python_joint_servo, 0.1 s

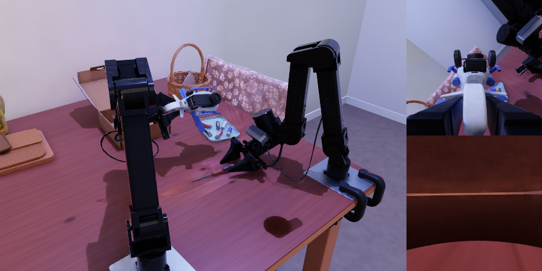R joints 27 106 14 61 -52 -24, 199 -51 22, 11 94 -31, -99 12 1, 46. L joints -20 116 62 40 74 -121, 360 7 168, -6 -100 -8, -68 10 -72, 24. Camera -486 516 633, 71 -50 -50, -57 -82 0
right.servo_j([0.469, 1.847, 0.247, 1.070, -0.905, -0.411])
right.gripper.move(0.046)
left.servo_j([-0.345, 2.023, 1.084, 0.692, 1.297, -2.106])
left.gripper.move(0.024)

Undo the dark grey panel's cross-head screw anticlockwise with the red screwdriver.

right.servo_j([0.478, 1.934, 0.247, 1.179, -0.885, -0.392])
right.gripper.move(0.041)
left.gripper.move(0.000)
